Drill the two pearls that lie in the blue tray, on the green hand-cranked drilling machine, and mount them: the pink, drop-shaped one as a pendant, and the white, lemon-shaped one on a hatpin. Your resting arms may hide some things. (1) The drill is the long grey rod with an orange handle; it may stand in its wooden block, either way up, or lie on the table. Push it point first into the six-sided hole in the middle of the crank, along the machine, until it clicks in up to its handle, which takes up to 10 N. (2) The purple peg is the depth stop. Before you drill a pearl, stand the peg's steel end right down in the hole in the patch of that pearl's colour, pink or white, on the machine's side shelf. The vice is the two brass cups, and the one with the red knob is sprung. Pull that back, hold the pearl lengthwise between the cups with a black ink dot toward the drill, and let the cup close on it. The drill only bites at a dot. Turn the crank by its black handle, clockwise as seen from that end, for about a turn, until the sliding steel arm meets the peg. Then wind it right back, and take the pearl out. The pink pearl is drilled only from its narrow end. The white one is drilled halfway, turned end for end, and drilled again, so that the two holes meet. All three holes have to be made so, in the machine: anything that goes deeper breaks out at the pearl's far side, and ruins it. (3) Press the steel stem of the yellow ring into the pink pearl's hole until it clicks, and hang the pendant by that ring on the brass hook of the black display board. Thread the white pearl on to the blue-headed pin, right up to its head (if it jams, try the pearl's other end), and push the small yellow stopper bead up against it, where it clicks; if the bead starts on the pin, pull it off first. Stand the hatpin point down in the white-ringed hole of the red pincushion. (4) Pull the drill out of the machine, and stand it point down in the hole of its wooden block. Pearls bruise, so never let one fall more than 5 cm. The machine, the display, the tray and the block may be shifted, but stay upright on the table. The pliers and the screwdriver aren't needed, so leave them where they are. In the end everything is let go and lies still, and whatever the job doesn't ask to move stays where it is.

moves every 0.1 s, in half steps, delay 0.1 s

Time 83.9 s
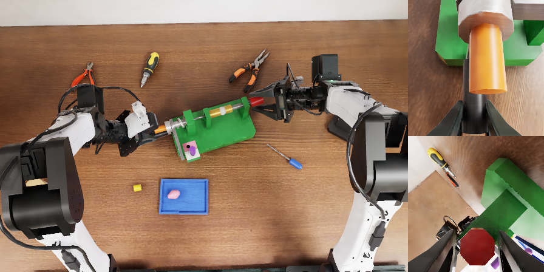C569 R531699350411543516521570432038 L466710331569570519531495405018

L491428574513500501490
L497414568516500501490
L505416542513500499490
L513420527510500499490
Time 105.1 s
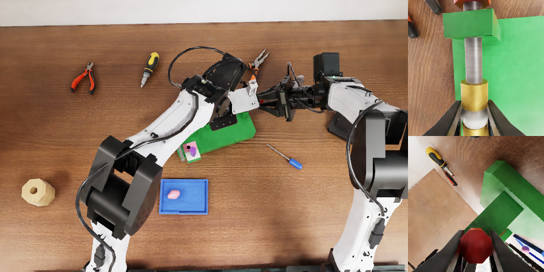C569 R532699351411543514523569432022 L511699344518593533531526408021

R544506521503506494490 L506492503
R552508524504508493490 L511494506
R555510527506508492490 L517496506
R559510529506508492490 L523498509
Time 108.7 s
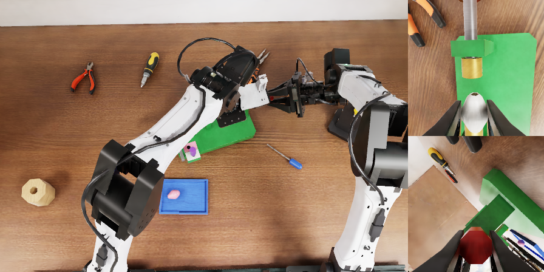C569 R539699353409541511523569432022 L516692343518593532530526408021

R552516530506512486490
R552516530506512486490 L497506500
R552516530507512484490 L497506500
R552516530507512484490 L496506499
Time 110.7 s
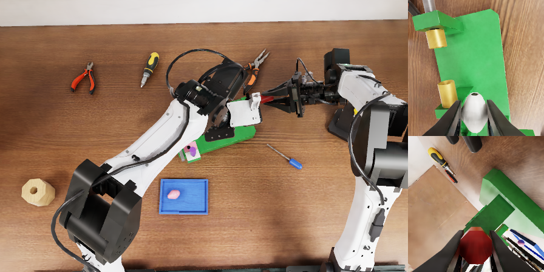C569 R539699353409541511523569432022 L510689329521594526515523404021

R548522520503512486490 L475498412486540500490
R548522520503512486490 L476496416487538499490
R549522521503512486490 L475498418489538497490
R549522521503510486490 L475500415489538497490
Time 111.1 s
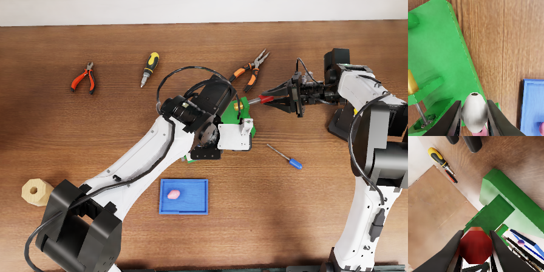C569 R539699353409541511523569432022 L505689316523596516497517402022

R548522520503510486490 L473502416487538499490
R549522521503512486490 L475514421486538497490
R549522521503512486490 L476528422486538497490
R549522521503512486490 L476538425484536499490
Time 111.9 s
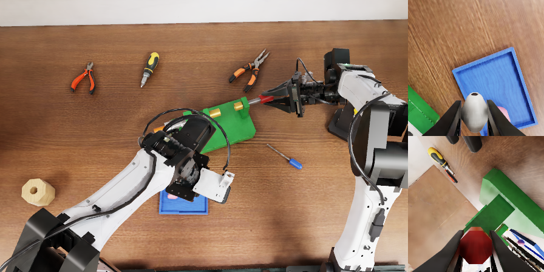C569 R539699353409541510523569432022 L495699293524597496462506408022

R548522520503512486490 L497536477490520496490
R548522520503512486490 L500538483492516497490
R548522520503512486490 L496544482489514500490
R548522520503512486490 L494544480487512501490
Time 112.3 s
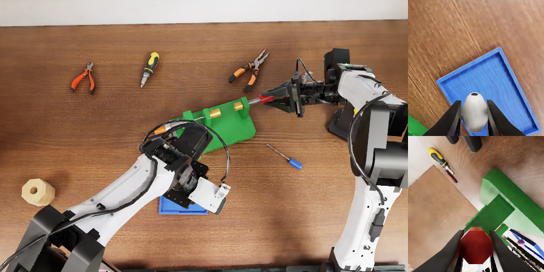C569 R539699353409541510523569432022 L495704290524597493452506412022

R548522520503512486490 L497538483489510500490
R548522520503512486490 L497532486490508499490
R548522520503512486490 L497530486490506499490
R548522520503512486490 L497530486489506500490
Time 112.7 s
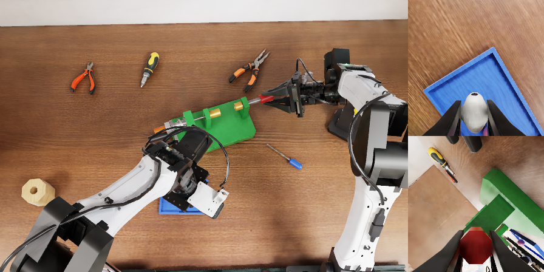C569 R539699353409541510523569432022 L494708289523597491448505415022

R549522521503512486490 L497530486489504500490
R549522521503512486490 L497528486489504500490
R549522521503512486490 L497522486489502500490
R548522520503512486490 L499516490490502499490
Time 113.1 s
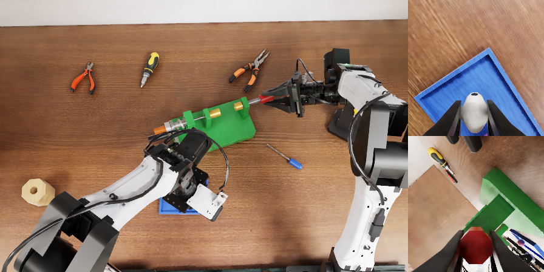C569 R539699353409541510523569432022 L494711288523597489445504416022

R548522520503512486490 L500514492490500499490
R548522520503512486490 L500512492490500499490
R548522520503512486490 L499512490490498499490
R549522521503512486490 L500512492490498499490
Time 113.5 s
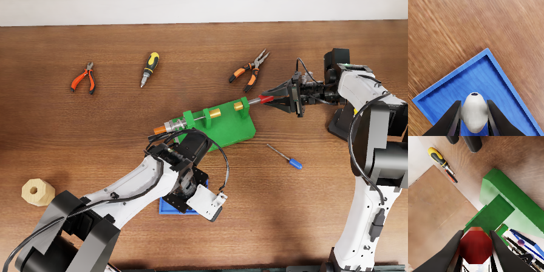C569 R539699353409541510523569432022 L494712288523597489445503417022

R548522520503512486490 L500510492492498500490
R548522520503512486490 L500506494
R548522520503512486490
R548522520503512486490
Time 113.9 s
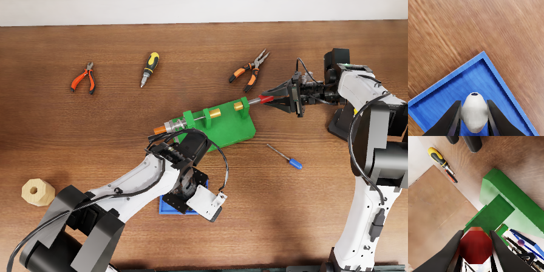C569 R539699353409541510523569432022 L494713287523596485445500416022

R548522520503512486490
R549522521503512486490
R549522521503512486490 L500506500
R549522521503512486490 L501510501
R548522520503512486490 L500514500
R548522520503512486490 L500514500
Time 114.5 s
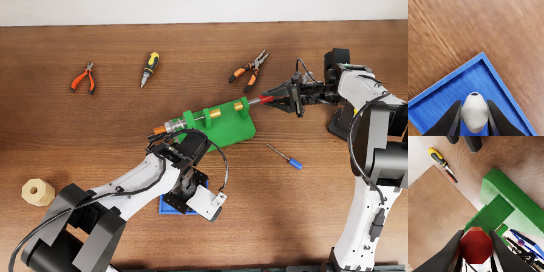C569 R539699353409541510523569432022 L494714287523596485445500416022

R548522520503512486490 L499514499
R548522520503512486490 L499512499
R549522521503512486490 L499510499
R548522520503512486490 L499506499
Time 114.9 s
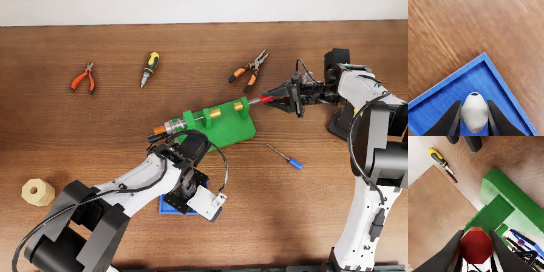C569 R539699353409541510523569432022 L494715287523596485445500416022

R549522521503512486490 L499504499
R548522520503512486490 L499504499
R548522520503512486490 L499504499
R548522520503512486490 L499504499
R549522521503512486490 L499504499
R548522520503512486490 L499504499
R548522520503512486490 L499504499
R548522520503512486490 L499504499501500501514
R548522520503512486490 L499504499
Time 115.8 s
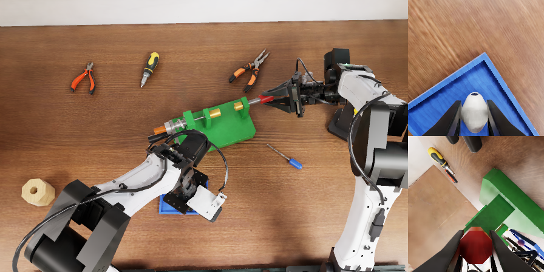C569 R539699353409541510523569432022 L494716287523596485445500416023

R548522520503512486490
R549522521503512486490 L499500501501500501490
R548522520503512486490 L500500503501500501490
R549522521504512484490 L500500503501500501495
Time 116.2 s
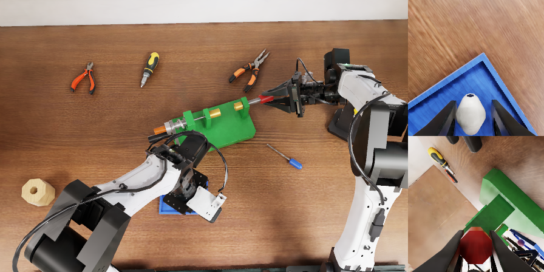C569 R539699353409541510523569432022 L494716287523596485445500416027

R548522520503512486490
R548522520503512486490
R548522520503512486490
R549522521503512486490
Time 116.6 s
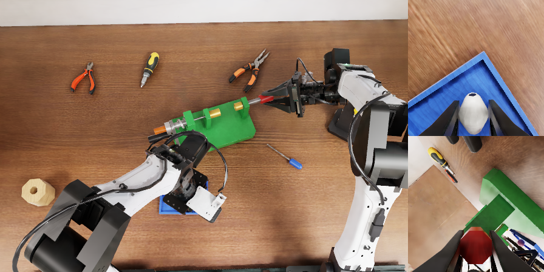C569 R539699353409541510523569432022 L493716287523596485445500416025

R548522520503512486490
R549522521503512486490 L501498501501500499516
R548522520503512486490 L501498501501500499516
R549522521503512486490 L501498501500500500508
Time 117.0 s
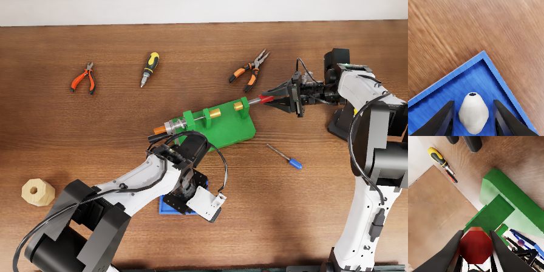C569 R539699353409541510523569432022 L493716287523596485445500416036

R548522520503512486490
R548522520503512486490
R549522521503512486490
R549522521503512486490
R548522520503512486490
R549522521503512486490
R548522520503512486490
R548522520503512486490
R548522520503512486490
R548522520503512486490
R548522520503512486490
R549522521503512486490
R548522520503512486490
R548522520503512486490
R549522521503512486490 L499468499
R548522520503512486490 L499436499
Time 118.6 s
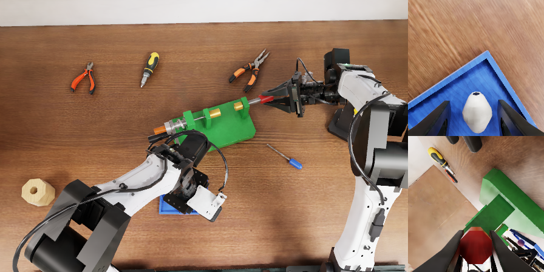C569 R539699353409541510523569432022 L493716287522596485445500416040

R549522521503512486490 L504412504
R549522521503512486490 L510398513510500493500
R548522520503512486490 L508400511510500493500
R549522521504512484490 L507404507507500493500
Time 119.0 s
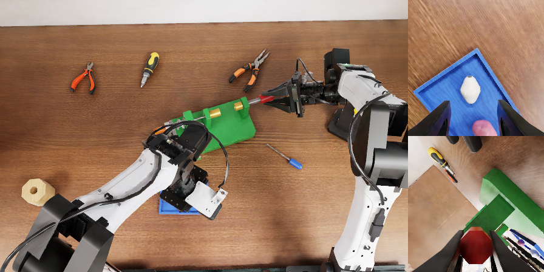C569 R539699353409541510523569432022 L493703286521596483446497416040

R549522521503512486490 L507434507497456500510
R548522520503512486490 L508462506489414506510
R548522520503512486490 L504484499476378513505
R549522521503512486490 L501488496472360517500
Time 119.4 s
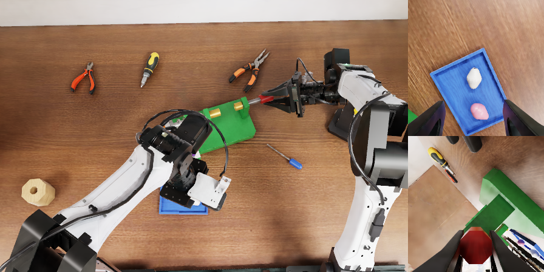C569 R539699353409541510523569432022 L493695288522596485466493406049

R548522520503512486490 L501488496469352517500
R548522520503512486490 L503488497469348517500
R548522520503512486490 L503488497467346518500
R548522520503512486490 L503488497467344518500
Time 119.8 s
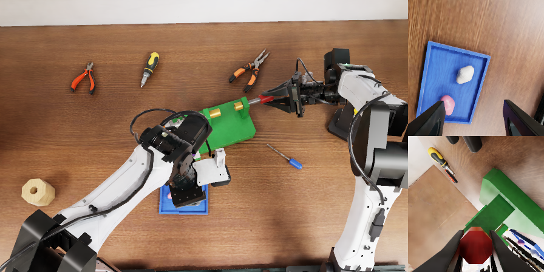C569 R539699353409541510523569432022 L493695288522597486536479409049

R549522521503512486490 L503488497467344518500
R548522520503512486490 L503488497467344518500
R548522520503512486490 L503488497467344518500
R549522521503512486490 L503488497467344518500
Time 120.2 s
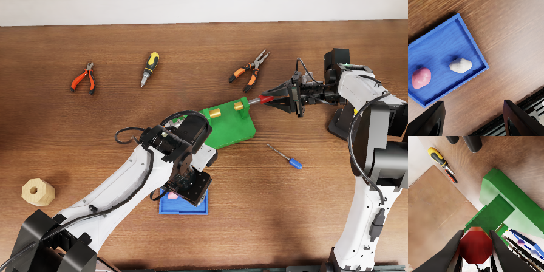C569 R539699353409541510523569432022 L493695288521597487590476463049

R548522520503512486490 L503488497467344518500
R548522520503512486490 L501488499469344520500
R548522520503512486490 L501488499469342520500
R548522520503512486490 L501488499469342520500
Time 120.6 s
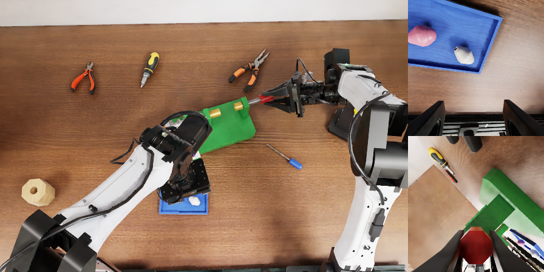C569 R539699353409541510523569432022 L493695287520597487591487539049

R548522520503512486490 L499488499469342520500
R548522520503512486490 L499488499469344520500
R548522520503512486490 L501494499487396521500
R549522521503512486490 L503502500504448524500
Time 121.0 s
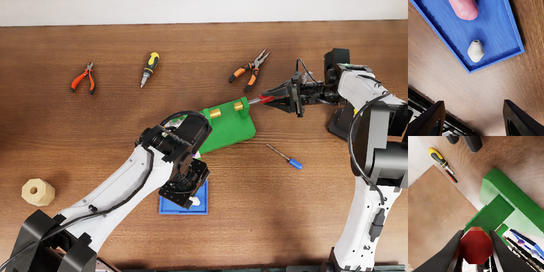C569 R539699353409541510523569432022 L493695287519597485541506591049

R548522520503512486490 L503508500518490530500
R549522521503512486490 L500512503524508535500
R549522521503512486490 L496518504525518537500
R548522520503512486490 L491520508527522538500
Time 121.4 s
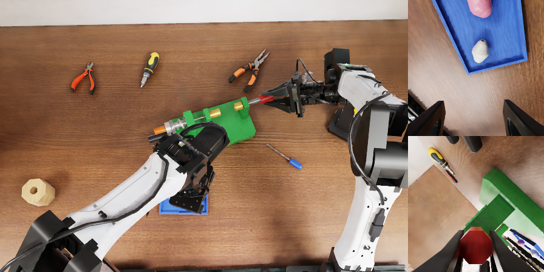C569 R539699353409541510523569432022 L495696285507599492533506594049

R548522520504512484490 L487520510528524540500
R548522520503512486490 L487518513530524538500
R548522520503512486490 L486518514525518531500
R549522521503512486490 L486516517520512523500
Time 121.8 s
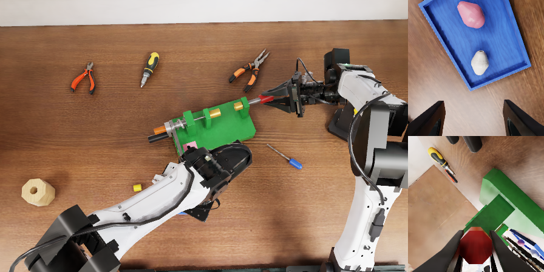C569 R539699353409541510523569432022 L495700284488599503545503589049

R548522520503512486490 L486518514515508518500
R549522521504512484490 L489520511514508514500
R548522520503512486490 L487522507511508514500
R548522520503512486490 L482524501508508514500
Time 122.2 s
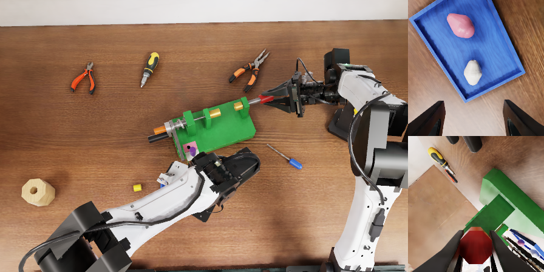C569 R539699353409541510523569432022 L495702287482598510548500588049

R548522520503512486490 L482520499506508514500
R548522520503512486490 L483516497504506510500
R549522521503512486490 L486510497503504508500
R549522521503512486490 L484510496501504507500
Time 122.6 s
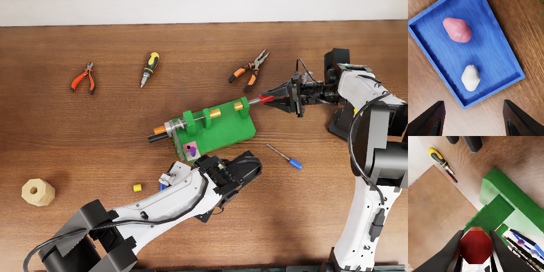C569 R539699353409541510523569432022 L495703287479597512550499587049

R548522520503512486490 L484510496501504507500
R548522520504512484490 L484510496501504507500
R549522521503512486490 L489506497503504506500
R548522520503512486490 L496502499
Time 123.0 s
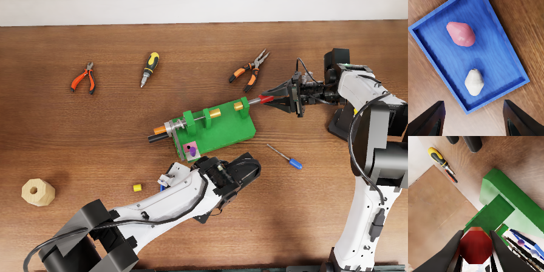C569 R539699353409541510523569432022 L493704287477597513550500587049

R548522520503512486490
R548522520503512486490
R548522520503512486490
R549522521503512486490
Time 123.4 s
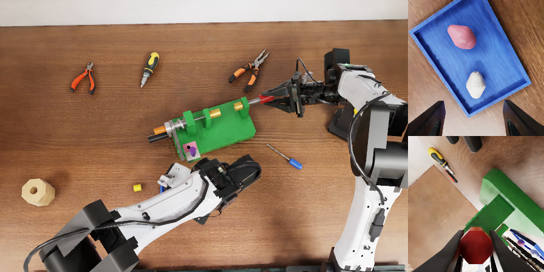C569 R539699353409541510523569432022 L493704287476596514551500586049

R548522520503512486490 L499518501499502499493
R549522521504512484490 L497530506499502499493
R549522521503512486490 L493536504
R548522520503512486490 L490528501
R548522520503512486490 L490524501
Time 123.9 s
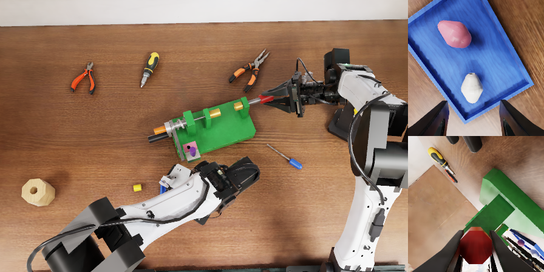C569 R539699353409541510523569432022 L494708287478596515553499585043

R549522521503512486490 L492522503
R548522520503512486490 L490524504
R548522520504512484490 L489518503
R548522520503512486490 L490518504
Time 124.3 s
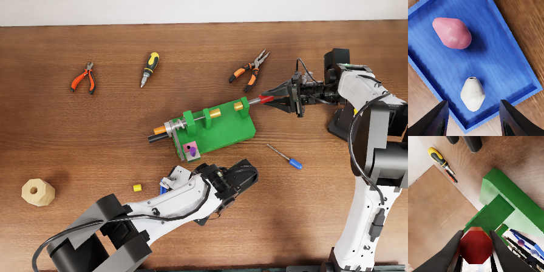C569 R539699353409541510523569432022 L493712287478596515554499584043

R548522520503512486490 L491518506
R548522520503512486490 L490518504
R548522520503512486490 L489514503
R549522521503512486490 L490512504
